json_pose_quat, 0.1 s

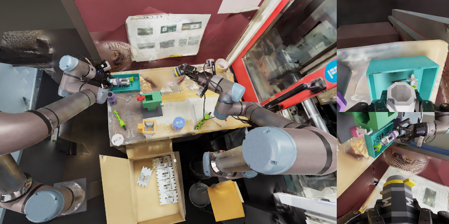R 525 -222 276, 71 61 -35, 3 47 88, 51. L 624 179 62, 12 -49 -86, 98 -5 17, 43. Camera 63 10 982, 32 -15 -94, -17 -98 10
{"right": {"position": [0.525, -0.222, 0.276], "rotation": [0.326, 0.211, 0.793, 0.469], "gripper": 0.051}, "left": {"position": [0.624, 0.179, 0.062], "rotation": [0.232, 0.715, 0.648, -0.125], "gripper": 0.043}}

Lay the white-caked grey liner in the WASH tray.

{"right": {"position": [0.525, -0.222, 0.277], "gripper": 0.010}, "left": {"position": [0.622, 0.178, 0.037], "rotation": [0.231, 0.715, 0.648, -0.124], "gripper": 0.002}}
